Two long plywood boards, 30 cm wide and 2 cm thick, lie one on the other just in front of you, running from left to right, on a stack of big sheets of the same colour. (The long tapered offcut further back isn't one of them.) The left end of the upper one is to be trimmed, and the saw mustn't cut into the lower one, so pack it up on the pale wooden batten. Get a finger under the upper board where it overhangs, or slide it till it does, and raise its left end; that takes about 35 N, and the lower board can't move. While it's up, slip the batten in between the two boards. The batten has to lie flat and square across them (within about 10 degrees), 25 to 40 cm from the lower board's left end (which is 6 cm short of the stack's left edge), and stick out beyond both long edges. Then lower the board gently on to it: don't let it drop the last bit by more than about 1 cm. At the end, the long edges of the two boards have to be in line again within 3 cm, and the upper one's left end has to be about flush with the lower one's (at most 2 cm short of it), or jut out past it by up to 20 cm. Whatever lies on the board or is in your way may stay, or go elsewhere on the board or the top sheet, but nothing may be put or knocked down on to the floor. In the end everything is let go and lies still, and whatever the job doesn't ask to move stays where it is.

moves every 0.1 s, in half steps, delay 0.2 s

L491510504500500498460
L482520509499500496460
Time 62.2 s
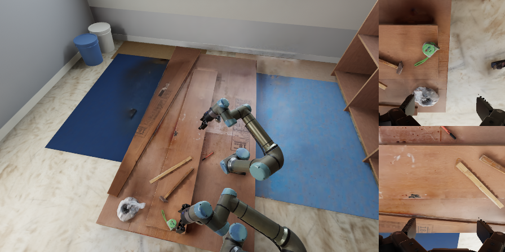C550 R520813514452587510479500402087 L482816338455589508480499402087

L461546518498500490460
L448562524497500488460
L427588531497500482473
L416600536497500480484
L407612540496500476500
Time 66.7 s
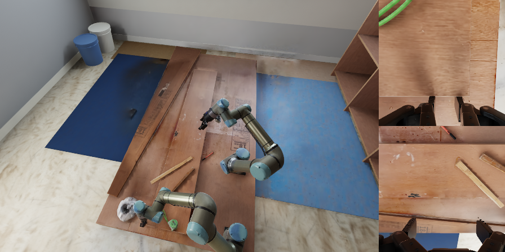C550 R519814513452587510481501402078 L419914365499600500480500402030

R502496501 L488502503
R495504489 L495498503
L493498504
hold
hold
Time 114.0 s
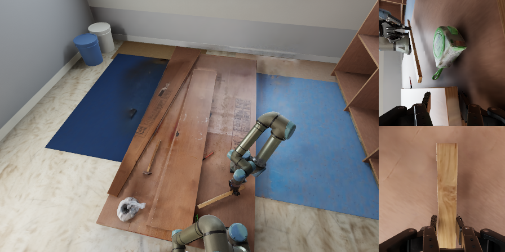C550 R588912419500600500540500408029 L499912347541539582482592465045

L504502501
hold
L502502500
hold
L502500500
hold
hold
L500500500
L498500500
hold
L498498500
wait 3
L498498500
hold
L498498500
L500498500
L500498502
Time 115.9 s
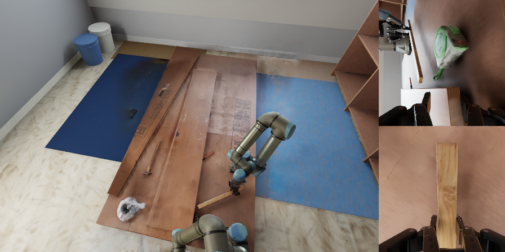C550 R588912419500600500540500408029 L499912348541539582482592465046

L500498502
hold
L500498500
L500496500
L500496500
L500494500
L498494500
L498494500
L498492500
L498492500
L498490500
L498490500
L498488500
L496488501
L496486501
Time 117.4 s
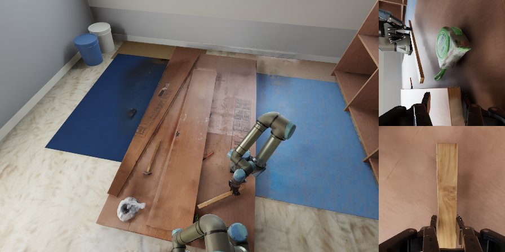C550 R588912419500600500540500408029 L499911348542539582483592465046

L496486501
L498486500
L498486500
L498486500
L496486501
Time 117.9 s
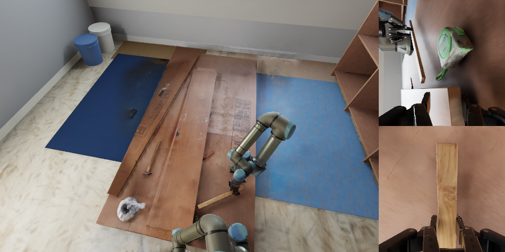C550 R588912419500600500540500408029 L499910348542539582483592465046

L496486501
L496486501
L498486500
L498488500
L496490501
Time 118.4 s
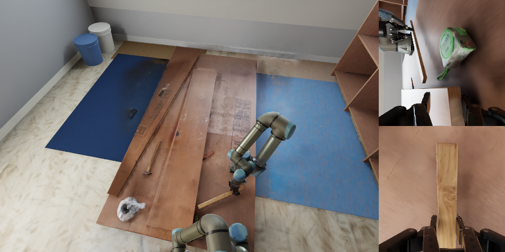C550 R588912419500600500540500408029 L499909348542539582483592465046

L496492501
L496492501
L498494500
L498494500
L496494501
L498496500
L498496500
L498496500
L498496500
L498496500
L498496500
L498496500
L498496500
R498504500 L498496500
R496508501 L498496500
R492512502 L498496500
R490512502 L498496500
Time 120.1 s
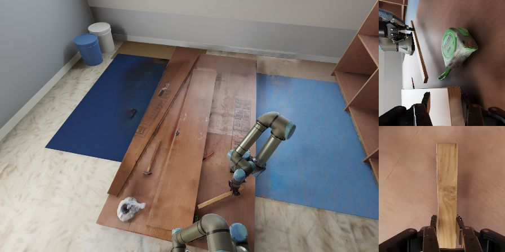C550 R588912419500600500540500408029 L499908348542539582482592465046

R485508504 L498496500
R481504505 L498496500
R477500506 L498496500
R476500504 L498496500
R476498504 L498496500
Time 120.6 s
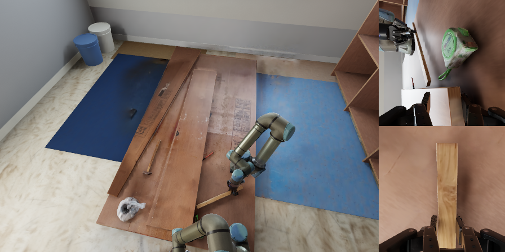C550 R585914420500600500540500408029 L499908348542539582482592465046

R476500504499500502490 L498496500
R476498504 L498496500
R476500504499500504490 L498496500
R479500505 L498496500
R474500505 L498496500
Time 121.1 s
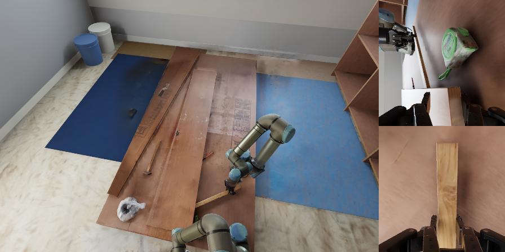C550 R579914421499600499540500408029 L499908348542539582482592465046

R475500506 L498496500
R472500505 L498496500
R469500506 L498498500
R466500505 L498498500
R458500498500506500490 L496498501
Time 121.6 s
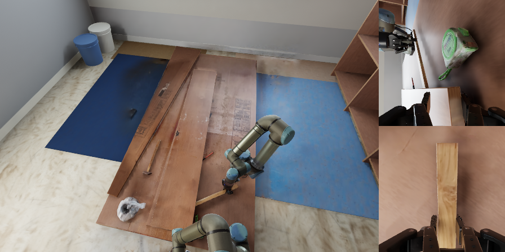C550 R574914422498600499540500408029 L499908348542539582482592465046

R454500489500514500490 L498496500
R437500481500522498490 L498496500
R428500477500524498490 L498496500
R414500472500528500490 L498496500
R410500470500532500490 L498496500
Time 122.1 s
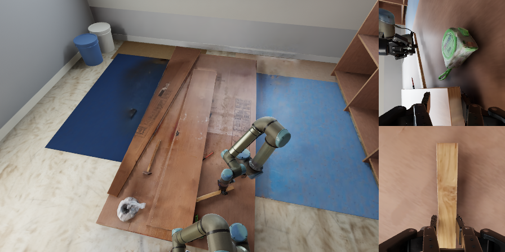C550 R563914421498600500531500405029 L499908348542539582482592465046

R403500469500534500490 L498496500
R401500470500534498490 L498496500
R403500467500534498490 L498498500
R403500469500534498490 L498498500
R414502472500530500490 L498498500
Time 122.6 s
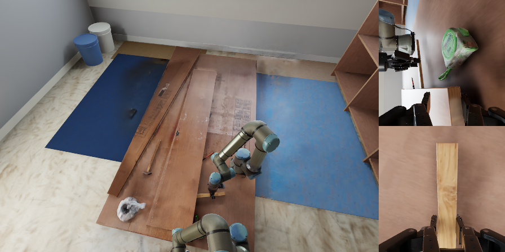C550 R542914414499600500506500400029 L499908348542539582482592465046

R422502477500526500490 L498496500
R439502480500520500490 L498496500
R447500485500518498490 L498496500
R464500489500512498490 L498496500
R500500500500500500490 L498496500
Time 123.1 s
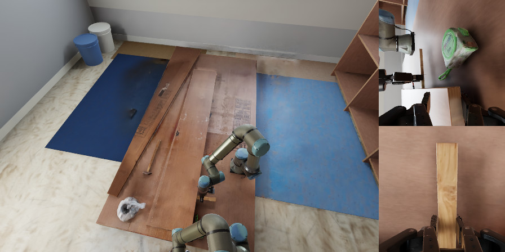C550 R524914408499600500485500401029 L499908348542539582482592465046

R500500500 L498498500
R527500508500492500490 L498498500
R504498501 L496498501
L498496500
L498496500
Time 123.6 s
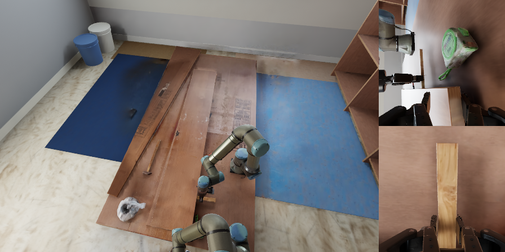C550 R524914408499600500485500401029 L499908348542539582482592465046

L498496500
R500500500500500500517 L498496500
R500500500500500500517 L498496500
R500500500500500500517 L498496500
R500500500500500500511 L498496500
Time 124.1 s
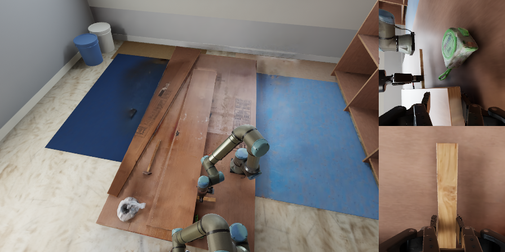C550 R524914407499600500485500401032 L499908348542539582482592465046

L498496500
L498498500
L496498501
L496496501
L498496500
L498496500
L498496500
R514500498 L498498500
R528500497 L498498500
R560500491 L498496500
R579500488 L498496500
R601500484 L498496500
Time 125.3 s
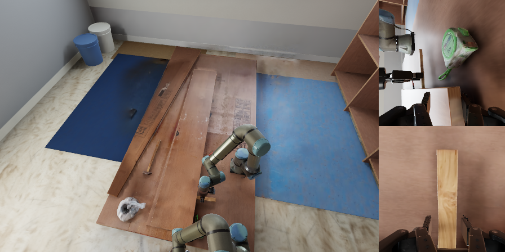C550 R527914407499600500485500401046 L499908348542539582482592465046

R608500485 L498496500
R604500486 L498498500
R595500486 L498498500
R570500490 L498498500
R552500493 L498496500
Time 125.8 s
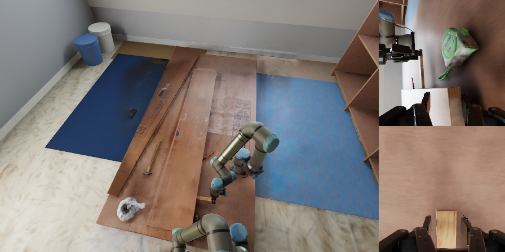C550 R550914404499600500485500401046 L499908348542539582482592465046

R524500498 L498496500
R512502499 L498496500
L498496500
L498498500
L498498500
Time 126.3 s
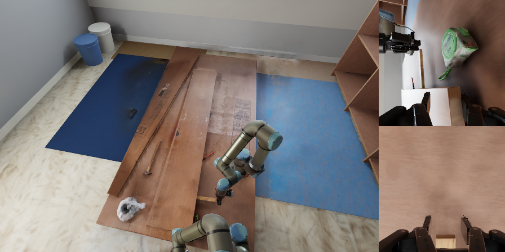C550 R558914402499600500485500401046 L499908348542539582482592465046

L498496500
L498496500
L498496500
L498498500
L498498500
L498496500
L498496500
L498496500
R498502500500500500462 L498496500
R496504499500500500462 L498498500
R494504500500500500463 L498498500
R492502500500500500479 L498496500
R490498501500504500494 L498496500
R488498501500506500500 L498496500
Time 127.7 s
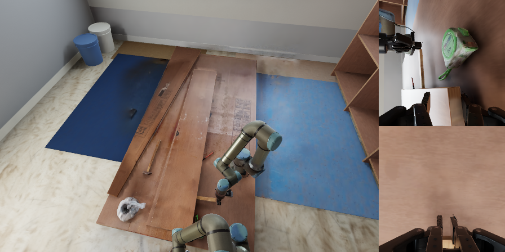C550 R558915403500600500485500401010 L499908348542539582482592465046

R486498502 L498496500
R482500503 L498498500
R480498503 L498498500
R478500504 L498496500
R474498505 L498496500
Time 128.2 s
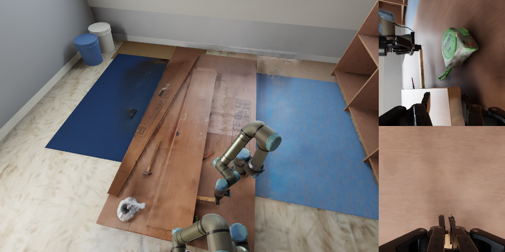C550 R555915403500600500483500401008 L499908348542539582482592465046

R470500506 L498496500
R464498505 L498496500
R460500506 L498496500
R460498506 L498498500
R462500506 L498498500
